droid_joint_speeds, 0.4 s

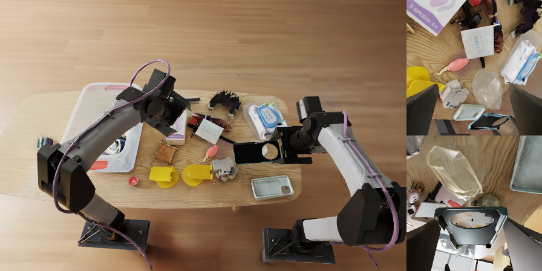R joints 6 81 66 -63 -7 89, 272 -224 146, 20 15 -97, -97 -12 -22, 77. L joints -26 90 82 -49 -4 -80, 348 113 199, 52 -17 -84, 67 -53 52, 87. Camera -137 3 865, 54 3 -84, 6 -100 0

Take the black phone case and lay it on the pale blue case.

[-0.39, 0.04, -0.03, -0.28, -0.03, -0.46, 0.24, 0.04, 0.12, 0.15, -0.21, 0.12, 0.33, 0.00]
